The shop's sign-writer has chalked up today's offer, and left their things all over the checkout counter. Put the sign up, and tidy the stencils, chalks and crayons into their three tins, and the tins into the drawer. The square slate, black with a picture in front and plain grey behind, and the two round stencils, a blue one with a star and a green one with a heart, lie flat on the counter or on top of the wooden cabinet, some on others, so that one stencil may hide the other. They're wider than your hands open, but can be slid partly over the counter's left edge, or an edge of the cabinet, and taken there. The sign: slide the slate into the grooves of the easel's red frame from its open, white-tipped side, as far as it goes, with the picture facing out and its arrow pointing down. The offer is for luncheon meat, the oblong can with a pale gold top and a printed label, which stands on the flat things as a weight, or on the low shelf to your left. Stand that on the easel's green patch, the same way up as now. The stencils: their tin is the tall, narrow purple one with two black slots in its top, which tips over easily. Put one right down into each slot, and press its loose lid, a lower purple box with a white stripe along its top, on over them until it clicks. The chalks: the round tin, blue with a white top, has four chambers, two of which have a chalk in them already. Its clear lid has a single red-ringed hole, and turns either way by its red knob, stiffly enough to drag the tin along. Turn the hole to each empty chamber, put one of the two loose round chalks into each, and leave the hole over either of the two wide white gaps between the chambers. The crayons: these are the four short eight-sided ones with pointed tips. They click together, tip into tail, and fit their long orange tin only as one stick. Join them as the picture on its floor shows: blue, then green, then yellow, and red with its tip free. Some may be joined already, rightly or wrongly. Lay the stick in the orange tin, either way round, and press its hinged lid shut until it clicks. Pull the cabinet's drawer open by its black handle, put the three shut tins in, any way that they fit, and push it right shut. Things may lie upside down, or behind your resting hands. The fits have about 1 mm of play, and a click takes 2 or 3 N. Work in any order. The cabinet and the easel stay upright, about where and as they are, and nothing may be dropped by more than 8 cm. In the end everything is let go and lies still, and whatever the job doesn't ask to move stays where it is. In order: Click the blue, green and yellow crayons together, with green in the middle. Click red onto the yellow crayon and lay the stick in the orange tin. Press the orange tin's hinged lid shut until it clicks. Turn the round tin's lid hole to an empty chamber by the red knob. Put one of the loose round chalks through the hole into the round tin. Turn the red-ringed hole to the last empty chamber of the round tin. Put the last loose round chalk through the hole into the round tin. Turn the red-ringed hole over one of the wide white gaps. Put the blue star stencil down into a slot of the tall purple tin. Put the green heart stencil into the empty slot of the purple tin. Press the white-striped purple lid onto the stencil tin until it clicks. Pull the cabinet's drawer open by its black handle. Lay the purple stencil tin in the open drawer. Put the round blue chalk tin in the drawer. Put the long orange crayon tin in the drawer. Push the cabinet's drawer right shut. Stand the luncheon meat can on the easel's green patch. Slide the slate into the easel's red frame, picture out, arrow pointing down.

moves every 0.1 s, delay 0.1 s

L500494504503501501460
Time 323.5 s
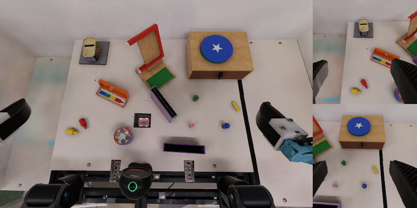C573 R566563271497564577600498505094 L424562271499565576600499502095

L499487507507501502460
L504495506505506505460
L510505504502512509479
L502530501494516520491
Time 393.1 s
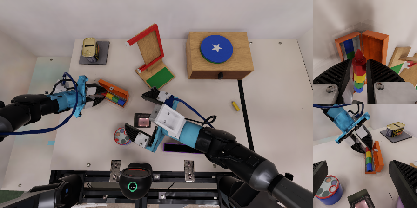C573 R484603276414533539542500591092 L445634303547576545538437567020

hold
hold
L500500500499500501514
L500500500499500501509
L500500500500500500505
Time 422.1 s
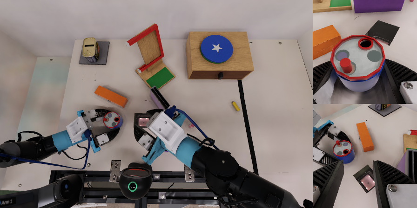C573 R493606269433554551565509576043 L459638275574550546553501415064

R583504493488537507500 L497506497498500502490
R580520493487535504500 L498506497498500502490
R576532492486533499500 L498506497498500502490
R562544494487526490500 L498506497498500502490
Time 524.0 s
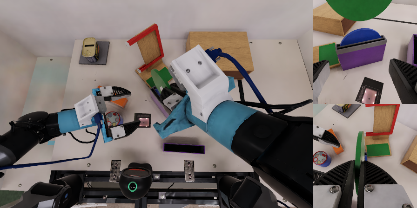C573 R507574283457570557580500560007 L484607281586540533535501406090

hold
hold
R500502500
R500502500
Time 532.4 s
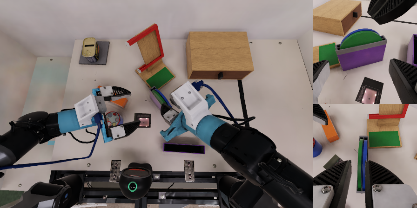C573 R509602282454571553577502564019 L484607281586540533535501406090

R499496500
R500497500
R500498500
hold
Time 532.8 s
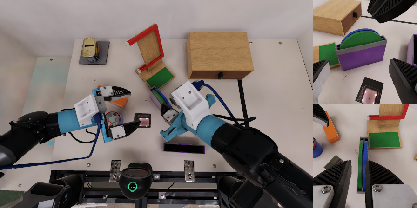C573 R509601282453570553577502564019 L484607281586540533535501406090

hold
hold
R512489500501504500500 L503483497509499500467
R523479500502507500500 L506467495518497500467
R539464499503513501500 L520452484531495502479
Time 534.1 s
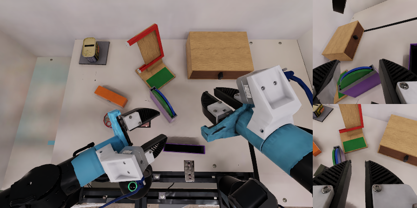C573 R535575282470565570592502539019 L505588266574542553530549418057

R521485501501507499500 L522521468481507525500
R528479501501510500500 L528534460473511532500
R533473500502511500500 L526545461468512536500
R521482500501507500500 L517556468468512533500
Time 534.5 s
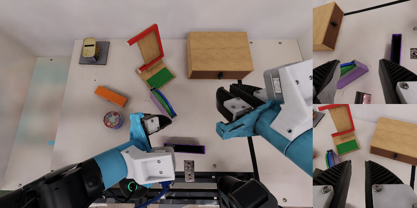C573 R542569282476564573595501530019 L514597257560574531509532406057

R510493500500503499500 L510562473470510529500
R503501500 L504556484478506522500
R502502501 L501548491485504517500
R501502501 L499527497493502509500
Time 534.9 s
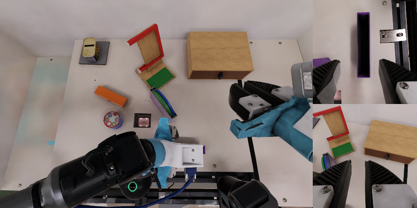C573 R544566282478563574596501528019 L518617250538593502495504400057

R501502501 L499511500497500504500
R501502501 L499500501
R501502501 L499498501
L498499501
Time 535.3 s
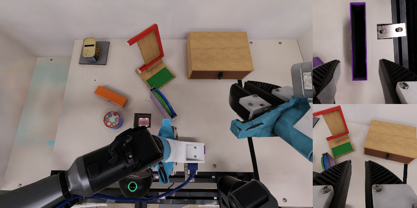C573 R545566282478563574596501528019 L518619249535594500495502400057

L498499501
L498499501
hold
hold
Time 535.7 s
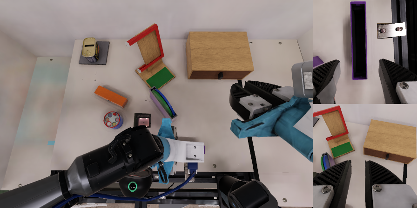C573 R545566282478563574596501528019 L517619249534594500495501400057

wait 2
L503509500
L505518501
L507526501
L507531501
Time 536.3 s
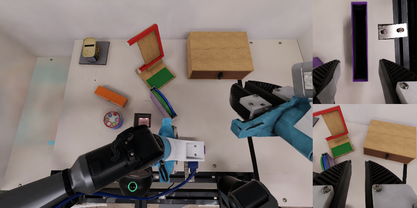C573 R545566282478563574596501528019 L519622250535594500496501400057

L507532501
L508532502
L505522501
L503513499
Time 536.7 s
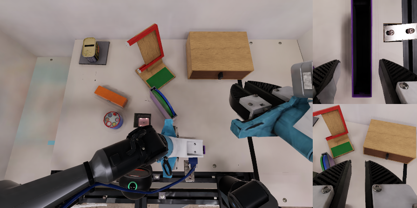C573 R545567282478564574596501528019 L521632251534594500497501400057

L501505498
L500504498
L500504498
L500504498
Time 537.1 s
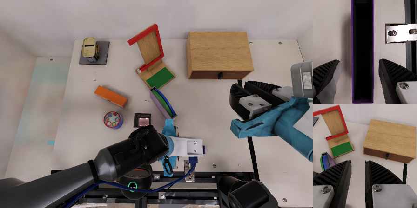C573 R545567282478564574596501528019 L521632251535594500497501400057

L499503498
L499502498
hold
hold
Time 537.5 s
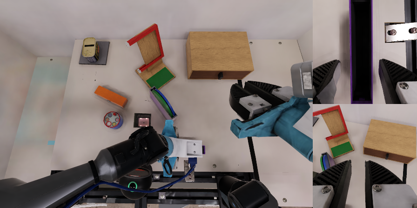C573 R545567282478564574596501528019 L521633251534594500496501400057

hold
L500500500500499500462
L500500500500499500462
L500500500500500500475
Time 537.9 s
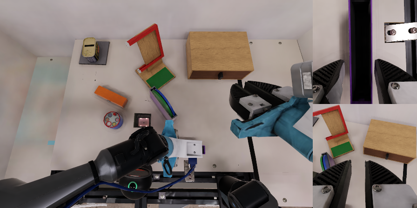C573 R545567282478564574596501528019 L521633250534594500496501400030

L500500500500500500490
L500500501500500500489
L500500501500500500489
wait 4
R500500500500500500537 L500492500
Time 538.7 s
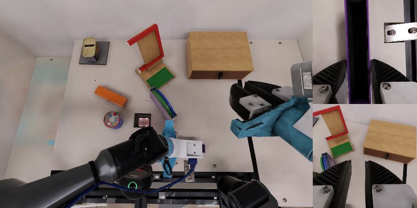C573 R545567282478564574596501528019 L521633250534594500496501400030

R500500500500500500537 L500485500
R500500500500500500523 L499477500
R500500500500500500505 L500471502
L501459507500494494490
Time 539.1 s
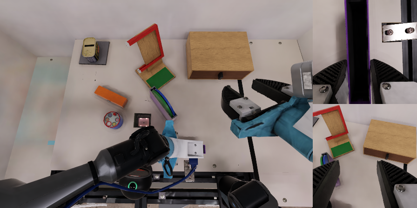C573 R545567282478564574596501528055 L521630250533594498496499400030

L503450512498488489490
L506445522490476485490
L509444531483467482490
R508488506502507506500 L510448535476462482490
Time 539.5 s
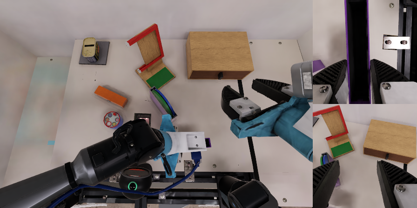C573 R545567282478564574596501528055 L522616256545589499517491402030

R516476512503514511500 L511453536473461482490
R518472515501522524500 L511457535469462483490
R516473516499527534500 L511460535468464483490
R510485514496528542500 L511465536465466483490
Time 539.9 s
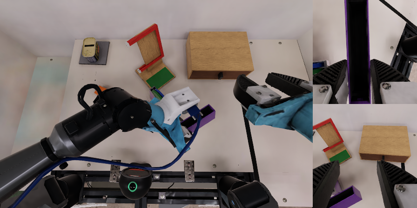C573 R551560286483559579598519507055 L525603269562579498552457426030

R505493512494527545500 L511468536464467483490
R502499512492526546500 L511470537462469482490
R500504512491525546500 L511469537462471482490
R498512512489524547500 L511469537461473481490
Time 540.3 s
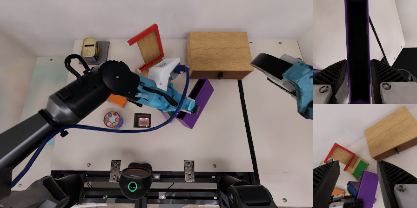C573 R554558291479556580574562476055 L528596282577564495561425473030

R497516512488523547500 L511469537460475481490
R494521514486521547500 L511469537459477480490
R491523516485520547500 L510469537458479479490
R486527520482516544500 L509469534459483478490
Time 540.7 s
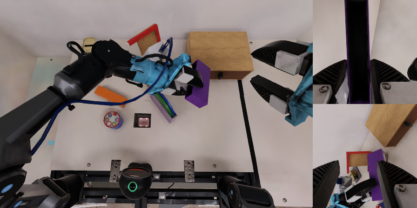C573 R553564295471556578533582453055 L530591295588547497547414521030

R482531522481513541500 L509469533461485478490
R479529523482507530500 L508472528467489480490
R477528523484501521500 L506474524472492482490
R484516516490499511500 L504479512483496488490
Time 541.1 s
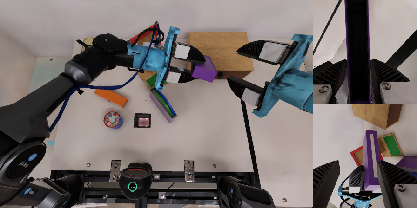C573 R549577303458559569491573432055 L533585308597524501518426565030

R489505508496498505500 L502483503492499493490
R494495503 L501486497498501496490
R495492501 L500488496500502497490
R495493501 L500489496500502497490
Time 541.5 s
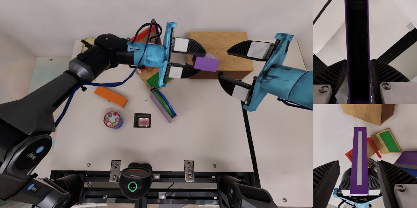C573 R547580305455561566489569429055 L533584310598521502513431571030

R496494501 L500489496501502497490
R497495500 L500490497
R498497500 L500493498
R498499499 L499495499
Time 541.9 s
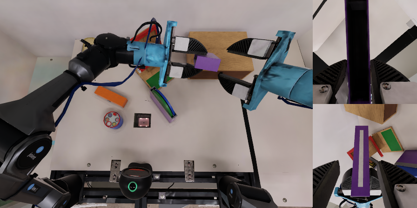C573 R546578306455560566489570429055 L533582309598519501512431571030

R498500499 L499497500
R499501499 L500498500
hold
hold
hold
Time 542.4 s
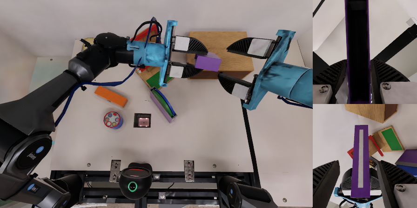C573 R546578306454559566489570429055 L533582309598518501512430571030

hold
R497506505
R493511511
R490515516
R489517518500501499500
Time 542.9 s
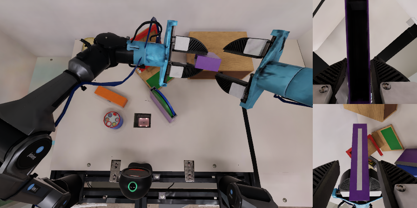C573 R543580308453560565489569429055 L533582309598518501512430571030

R489518518
R489519518499501500500
R494514512
R499509506
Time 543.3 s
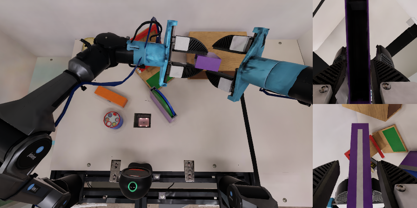C573 R539584313453560565490569428055 L533581309598518501512430571030

R501504502
R501503501
R501504500
R502504500
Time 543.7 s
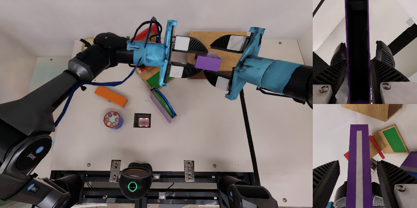C573 R539585314453560565489569428055 L533581309598518501512430571030

R502503500
hold
hold
R500500500500500499463
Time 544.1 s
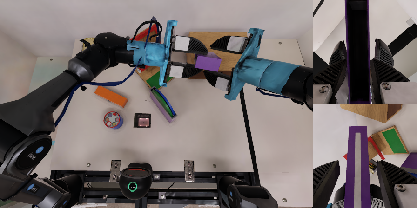C573 R539586314454560565489569428055 L533581309598518501512430571030

R500500500500500499463
R500500500500500500476
R501500500500500500489
R501500500500500499489
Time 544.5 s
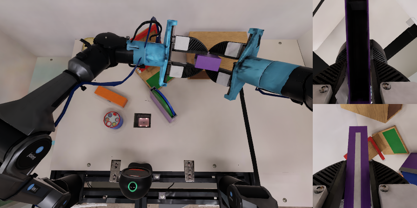C573 R539586314454560565489569428030 L533581309598518501512431571030

R500500500500500500489
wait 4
L500500500500500500520
L500500500500500500520
L500500500500500500514
hold
